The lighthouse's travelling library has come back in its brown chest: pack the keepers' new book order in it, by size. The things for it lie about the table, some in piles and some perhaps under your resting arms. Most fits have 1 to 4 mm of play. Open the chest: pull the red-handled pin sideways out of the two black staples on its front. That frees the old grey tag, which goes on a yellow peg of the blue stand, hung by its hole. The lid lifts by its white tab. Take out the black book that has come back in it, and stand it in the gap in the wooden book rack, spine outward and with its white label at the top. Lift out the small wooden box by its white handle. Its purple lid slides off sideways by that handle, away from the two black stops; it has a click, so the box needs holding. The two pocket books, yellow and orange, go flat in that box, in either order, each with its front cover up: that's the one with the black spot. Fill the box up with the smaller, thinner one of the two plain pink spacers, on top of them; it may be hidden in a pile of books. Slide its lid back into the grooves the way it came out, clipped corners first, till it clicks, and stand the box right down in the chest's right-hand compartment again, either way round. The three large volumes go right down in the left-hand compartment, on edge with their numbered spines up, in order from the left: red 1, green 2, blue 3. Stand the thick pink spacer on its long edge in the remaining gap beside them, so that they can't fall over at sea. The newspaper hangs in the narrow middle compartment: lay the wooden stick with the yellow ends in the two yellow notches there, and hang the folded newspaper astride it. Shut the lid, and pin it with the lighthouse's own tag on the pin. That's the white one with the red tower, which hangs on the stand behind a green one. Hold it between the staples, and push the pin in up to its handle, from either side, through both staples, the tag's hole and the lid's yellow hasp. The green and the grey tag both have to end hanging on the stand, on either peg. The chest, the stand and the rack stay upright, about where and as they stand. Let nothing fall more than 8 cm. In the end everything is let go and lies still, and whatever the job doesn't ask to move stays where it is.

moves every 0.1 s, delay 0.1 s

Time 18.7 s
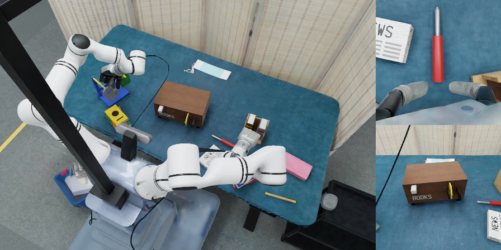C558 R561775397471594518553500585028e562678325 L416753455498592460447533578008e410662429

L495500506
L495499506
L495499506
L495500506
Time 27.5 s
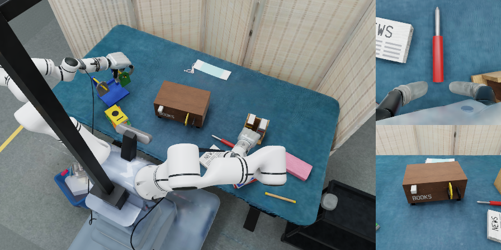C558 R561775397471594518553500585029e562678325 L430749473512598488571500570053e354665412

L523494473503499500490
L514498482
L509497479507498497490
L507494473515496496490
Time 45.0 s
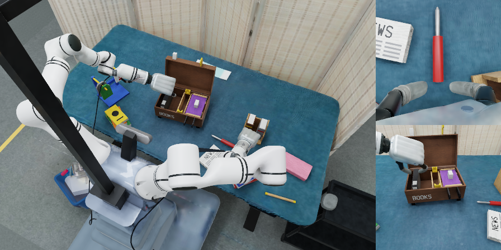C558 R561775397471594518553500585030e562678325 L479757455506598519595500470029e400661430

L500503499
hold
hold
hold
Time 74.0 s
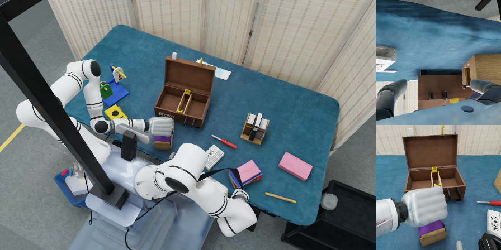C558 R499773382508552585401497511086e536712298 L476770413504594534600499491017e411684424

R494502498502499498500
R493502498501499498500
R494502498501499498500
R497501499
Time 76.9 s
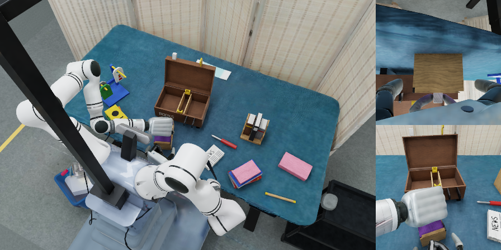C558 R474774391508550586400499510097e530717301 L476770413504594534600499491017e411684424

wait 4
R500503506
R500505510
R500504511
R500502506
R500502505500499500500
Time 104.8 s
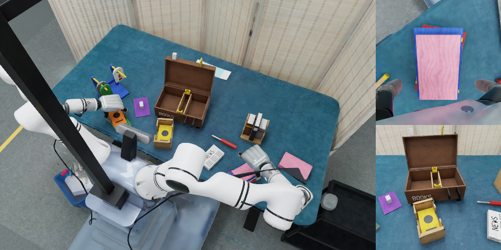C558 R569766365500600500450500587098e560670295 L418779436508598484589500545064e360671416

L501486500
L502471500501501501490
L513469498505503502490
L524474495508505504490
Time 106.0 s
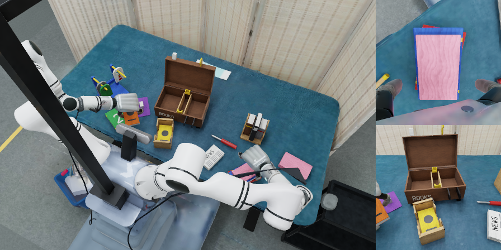C558 R569766365500600500450500587098e560670295 L441763427496600501597504525064e370664423

L525496489500505500490
L524497490500505501490
L529498487501507502490
L537496483500509501490
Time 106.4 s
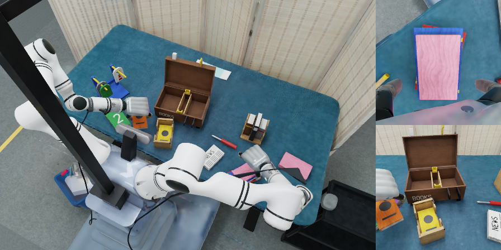C558 R569766365500600500450500587098e560670295 L452762423493600503599506516064e380665427

L523498489500506501490
L523499490500506501490
L527500488500507502490
L531499487500508501490
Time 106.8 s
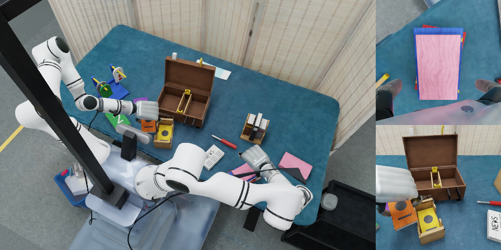C558 R569766365500600500450500587098e560670295 L462761418491600504599508507064e391664429

L525500489499506501490
L519504493497505501490
L515506495496505501490
L511506498497504501490
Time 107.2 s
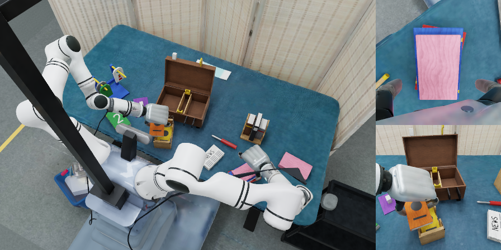C558 R569766365500600500450500587098e560670295 L470763415490599501599510499064e399663430

L510505497497503501490
L508504498498503501490
L507504498498503501490
L507504498498502501490
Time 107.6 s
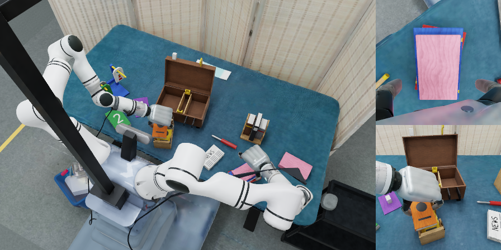C558 R569766365500600500450500587098e560670295 L473765414488599498599512495064e401663430

L508503498498502500490
L507503498498502500490
L504502499
hold
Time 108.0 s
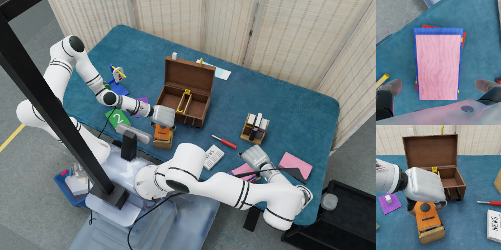C558 R569766365500600500450500587098e560670295 L475766413487599496599513492064e402664430

hold
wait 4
L500499502
L500499504499501499490
L500502504
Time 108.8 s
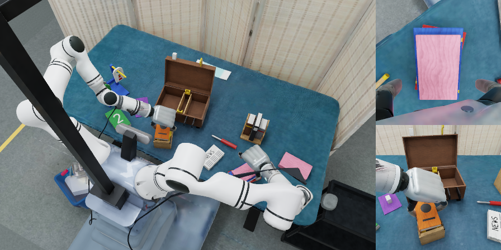C558 R569766365500600500450500587098e560670295 L476766413488599495599511491064e402664430

L498506504
L499508501
L499508500
L500505499
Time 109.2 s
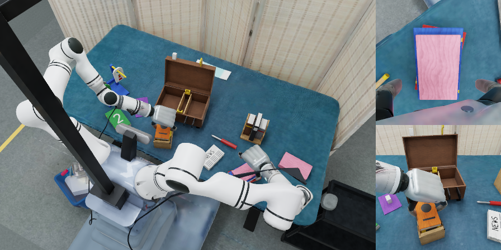C558 R569766365500600500450500587098e560670295 L476768414489599495599511491064e401666430

L501503497
L502502497499499500490
L502502496
L500504499496500497490
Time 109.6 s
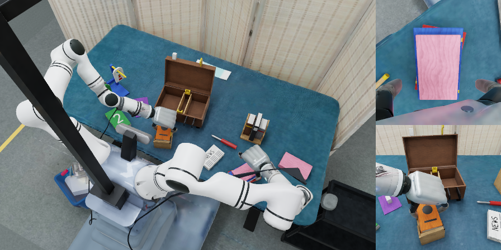C558 R569766365500600500450500587098e560670295 L477769413489599494599511492064e399669429

L499506501493500494490
L496506503496500496490
L497506503496500496490
L499505501492500494490
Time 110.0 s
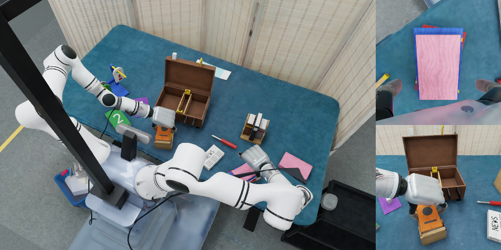C558 R569766365500600500450500587099e560670295 L477771412496599485599503490064e390677427

L496506504496499497490
L495508505
L499507501e494512494
L499506501e494511494
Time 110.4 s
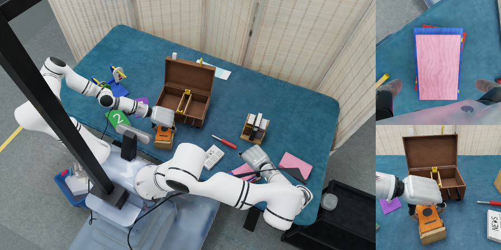C558 R569766365500600500450500587099e560670295 L476773413499598482600500491064e381685423

L499506501
L499506501
L498506501e505497503
L499506501e508495505
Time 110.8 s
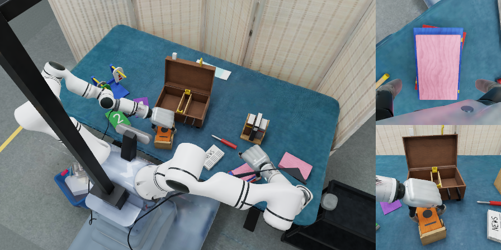C558 R569766365500600500450500587099e560670295 L476775413499598481600500492064e381688422

L499507502
L498505502
L499506500
L499507500
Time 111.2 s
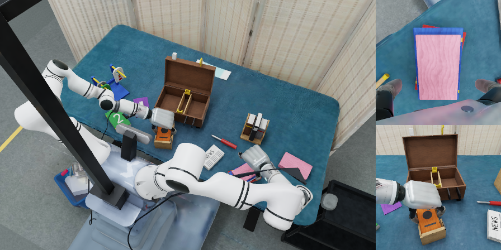C558 R569766365500600500450500587099e560670295 L476778414499598482600500491064e383687423

L499506500
L499503500
hold
hold
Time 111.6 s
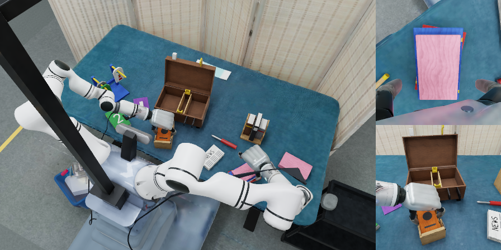C558 R569766365500600500450500587099e560670295 L476779414499598482600500491064e384687423

hold
R500500500500500500488 L500500500499500500525e503497502
R500500499500500500488 L500500500499500500525e503497502
L498501501501501500518
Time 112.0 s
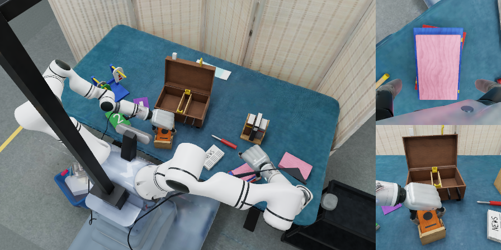C558 R569766365500600500450500587093e560670295 L476779413499598481600499491072e384687423

L499500501501500500505
L499488501
L500476499
L501473500
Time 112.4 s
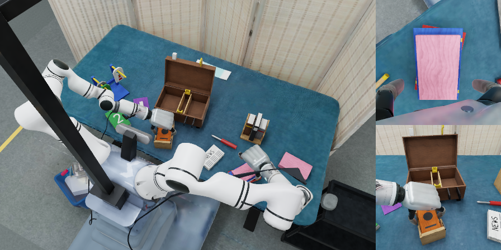C558 R568766365500600500450500587092e560670295 L476775414499599483600500490074e383685424

L500477499
L501481499
L501490500
L500492500
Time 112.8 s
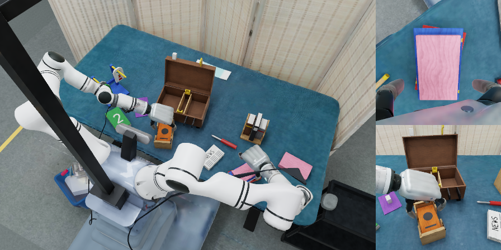C558 R568766365500600500450500587092e560670295 L476767414499598482600499491074e382678426

L499492500
L500491500
L500492500
L500492500
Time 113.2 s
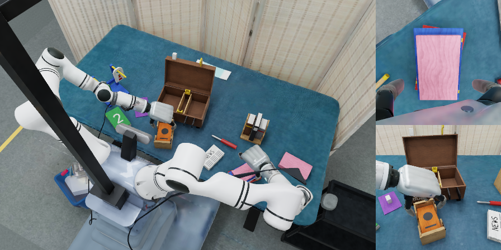C558 R568766365500600500450500587092e560670295 L476764414499598481600500491074e382675427

L500492501
L500492500
L501495500
hold
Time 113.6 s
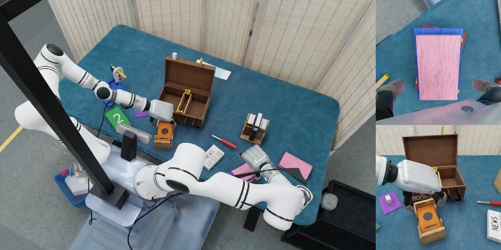C558 R568766365500600500450500587092e560670295 L476762414499598482600500491074e383672427

hold
hold
R500506500
R500512500
R499514501
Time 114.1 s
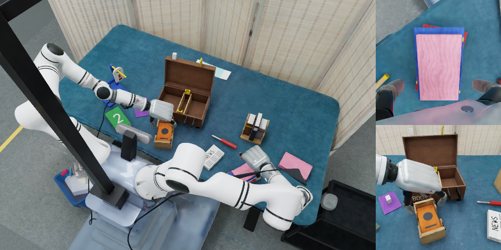C558 R569769364500600500451500587092e560672296 L476762414499598482600500491074e383672427

R498512502
R498510501
R498509501
R499506501
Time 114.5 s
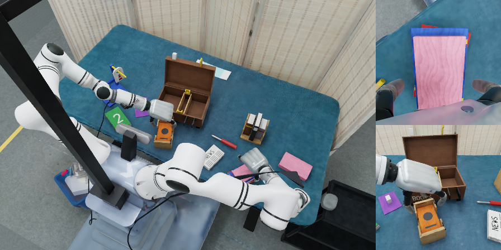C558 R569773364500600500451500587092e559676297 L476762414499598482600500491074e383671427

R499504502
R499502501500499500460
R499501501500499500460
R499500501500499500460
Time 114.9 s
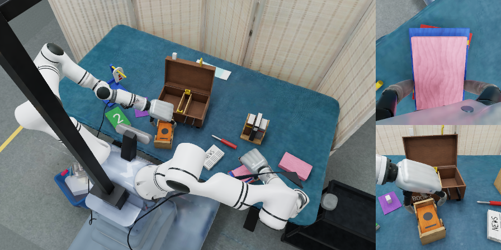C558 R569774364500600500450500587063e559677297 L476762414499598482600500491074e383671427

R499500501500500500460
R499500501500500500460
R499500501500500500460
R499490502 L486504505500495500500
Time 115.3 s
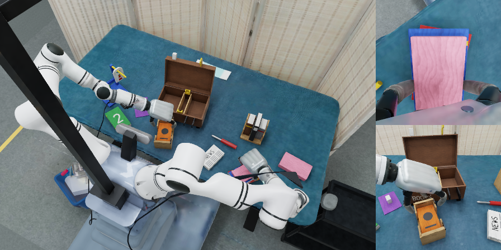C558 R568774365500600500450500587063e559676297 L476762414499598482600500491074e382671427

R498479503500499500490 L472507510500490500500
R498475503 L467510511499488501500
R488480510501496499490 L469509510499489500500
R478484516501492498490 L470508510499489500500
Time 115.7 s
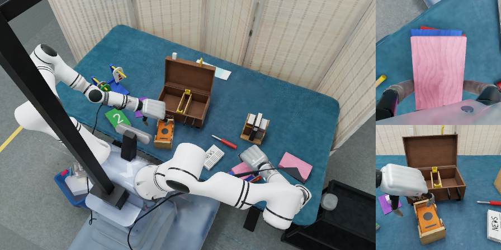C558 R566766366501600500448501585063e560670296 L465764418502598482600499505074e375672425

R471484520501490498490 L468509511500488500500
R483489514501494498490 L480505507500492500500
R481494513501494499490 L480506506499493501500
R475496515500492498490 L476506509500491500500
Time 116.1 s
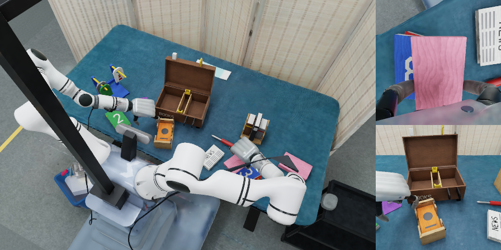C558 R558762372503600501439501579063e561666298 L456767421504598483599499517074e367673421

R466493519501490499490 L469509511500489500500
R478495513500494499490e501500502 L479506506499492500500
R479497512500494498490e501502503 L479506507500492501500
R474497516501492497490 L474507510500490500500
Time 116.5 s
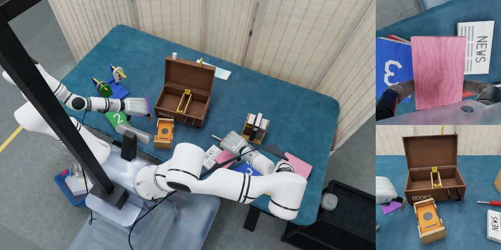C558 R547761378506600501431503572063e562665301 L446769425505598484596499529074e361674416

R466496519501491499490 L468509510499489500500
R477497513501494500490 L478506508500492501500
R478498511500494499490 L479506508501492501500
R472499514500492498490 L475507509500490500500
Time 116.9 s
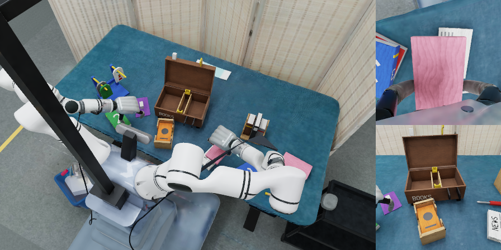C558 R537760384507600503424504565063e563665306 L437771429507598484591499541074e355675412

R465496518501490499490 L469510510499489500500e490501489
R477498511500494499490 L478506507500493500500
R477498511500494499490 L478506508501493501500
R472499514500492499490 L474507509500490500500
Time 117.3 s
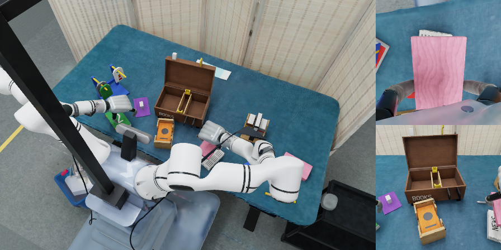C558 R527759390509600504418505557063e564665313 L427774432510598485586499551074e352675408

R465497518501491499490 L468509511500488501500
R476498511500494499490e500505515 L478507507500493501500
R477499511500494499490 L491503503
R473499516501492498490 L498501500
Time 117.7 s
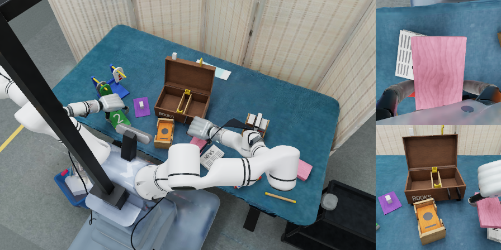C558 R516758396510599505413506548063e564666321 L419776435510598486580500560074e349676405

R465497518501490499490
R476498511501493499490
R478500511500494499490
R473502514500493498490
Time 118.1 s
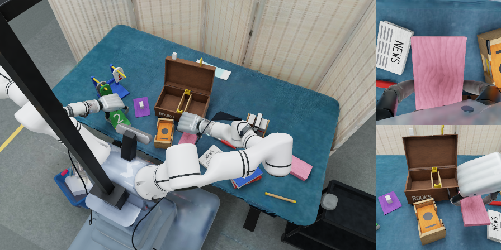C558 R506758401511599507408507539063e562667332 L419776435510598486580500560074e349676405

R465500517501490498490
R477500511500493499490
R478503512500494499490
R473506515500492498490
